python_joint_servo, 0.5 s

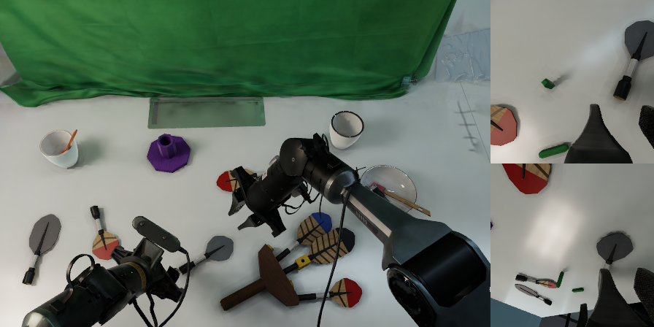R joints 29 117 -89 26 55 71, 326 10 92, -10 47 -88, -81 -55 -20, 27. L joints -35 74 -29 13 20 -10, 236 154 70, 41 -21 -88, -54 -84 -5, 40. Camera 12 15 824, 51 -2 -86, -1 -100 2
right.servo_j([0.512, 2.034, -1.545, 0.453, 0.954, 1.232])
right.gripper.move(0.027)
left.servo_j([-0.614, 1.290, -0.510, 0.219, 0.355, -0.175])
left.gripper.move(0.040)

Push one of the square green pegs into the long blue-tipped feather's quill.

right.servo_j([0.701, 2.239, -1.753, 0.774, 0.758, 1.721])
left.servo_j([-0.022, 1.371, -0.784, 0.071, 0.885, 0.213])
left.gripper.move(0.041)
